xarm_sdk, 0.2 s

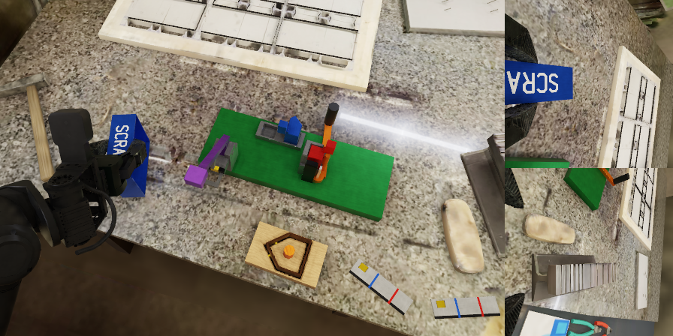R 378 -430 164, 74 35 -57, 40 -92 -5, 95. L 455 390 126, 75 23 -62, 30 -95 1, 48. Camera 168 42 796, 41 12 -90, 27 -96 0
right.set_servo_cartesian([377.8, -430.3, 163.5, -175.4, -55.2, 19.7])
right.set_gripper_position(850)
left.set_servo_cartesian([455.2, 389.8, 125.8, 179.2, -51.4, 18.3])
left.set_gripper_position(430)

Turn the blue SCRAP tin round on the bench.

left.set_servo_cartesian([451.6, 393.4, 132.7, 180.7, -51.6, 4.0])
left.set_gripper_position(40)
